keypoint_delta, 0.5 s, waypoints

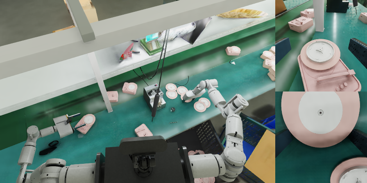R 437 1237 736, -5 98 19, 96 -1 28, 94. L -450 1149 512, 78 35 53, 56 1 -83, 93. Camera 1254, -1 83 56, 100 1 0

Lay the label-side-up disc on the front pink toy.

R500502500496500499505499501 L500501500503498496497499503
